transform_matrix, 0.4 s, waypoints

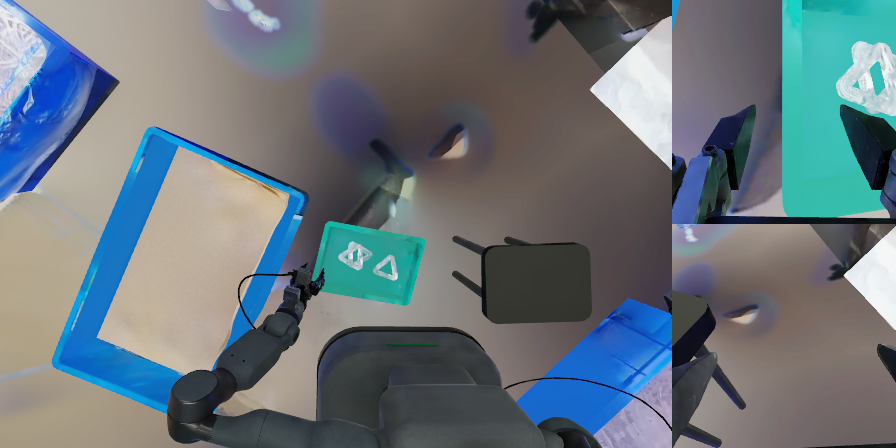R 295 -584 542, 73 38 -57, 46 -89 0, 101. L 260 299 110, 43 -30 -85, -23 -95 22, 55. Camera 548 275 1615, -10 -3 -99, 0 -100 3
right matrix: 0.505 0.456 0.733 0.295 0.257 -0.890 0.377 -0.584 0.824 -0.002 -0.566 0.542; gripper: 0.101
left matrix: 0.873 -0.230 0.431 0.260 -0.099 -0.947 -0.305 0.299 0.478 0.223 -0.849 0.110; gripper: 0.055

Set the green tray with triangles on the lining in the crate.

left matrix: 0.872 -0.230 0.432 0.296 -0.095 -0.945 -0.313 0.273 0.480 0.232 -0.846 0.040; gripper: 0.056
